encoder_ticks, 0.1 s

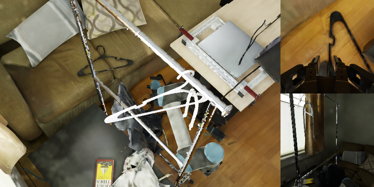R joints -205 -5 72 -179 -98 18, 731 -227 -344, 28 -28 -92, -70 -71 0, 29. Camera -101 641 1963, 34 -29 -90, -65 -76 0
-282,1994,2869,9,937,2256,29

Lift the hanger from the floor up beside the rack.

-289,2077,2796,-39,927,2244,19
